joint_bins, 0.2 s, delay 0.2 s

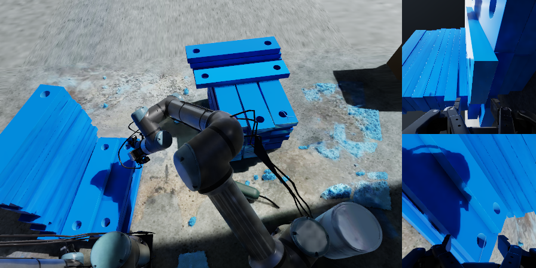R joints 128 -37 63 22 70 -85, 475 353 184, 28 65 -71, 66 41 63, 78. L joints 188 -34 148 -104 -203 99, 74 600 128, 86 51 -6, -5 -3 -100, 53. Camera -112 18 1168, 56 -1 -83, -6 -100 -3

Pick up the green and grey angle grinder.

128 128 128 130 129 130 228 123 108 127 169 120 145 226
